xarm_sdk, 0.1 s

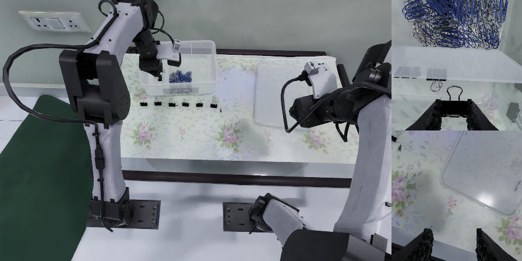R 256 -272 203, 41 12 -91, 30 -95 1, 38. L 465 138 79, 3 -7 -100, -100 -9 -2, 24. Camera 6 -13 662, 38 1 -93, 3 -100 0
right.set_servo_cartesian([256.2, -271.7, 202.5, 179.6, -25.0, 17.6])
right.set_gripper_position(345)
left.set_servo_cartesian([464.8, 137.9, 79.0, -178.8, -4.2, -84.9])
left.set_gripper_position(213)

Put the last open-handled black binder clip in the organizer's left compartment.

right.set_servo_cartesian([256.2, -271.6, 202.6, 179.6, -25.0, 17.6])
right.set_gripper_position(340)
left.set_servo_cartesian([466.4, 138.8, 43.8, -180.3, -4.4, -85.8])
left.set_gripper_position(160)
